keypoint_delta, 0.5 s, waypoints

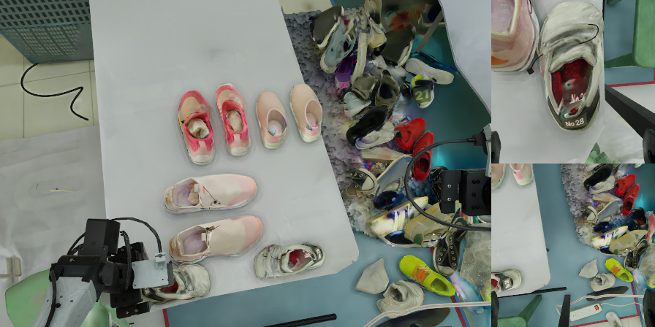R 370 633 206, -4 88 47, 100 1 7, 98. L -219 906 68, 29 96 2, 19 -4 -98, 95. Camera 1052, 0 93 36, 100 0 0

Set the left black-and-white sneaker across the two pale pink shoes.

R500500500500499500500499500 L490508492492506502490499511
